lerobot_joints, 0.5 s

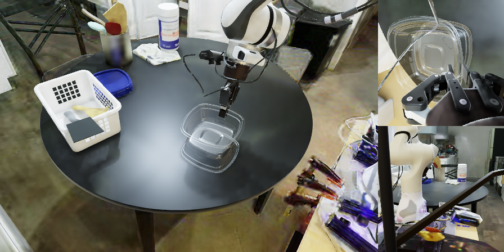R joints 25 18 -23 -130 49 130 137, 502 100 103, -7 44 -89, 13 -88 -45, 23. Camera 215 679 639, 43 -59 -69, -79 -61 3
{"j1.pos": 24.6, "j2.pos": 17.9, "j3.pos": -22.6, "j4.pos": -129.5, "j5.pos": 49.2, "j6.pos": 130.4, "j7.pos": 136.7, "grip.pos": 27}

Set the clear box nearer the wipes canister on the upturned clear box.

{"j1.pos": 24.2, "j2.pos": 13.5, "j3.pos": -25.5, "j4.pos": -129.0, "j5.pos": 43.8, "j6.pos": 126.4, "j7.pos": 139.9, "grip.pos": 74}
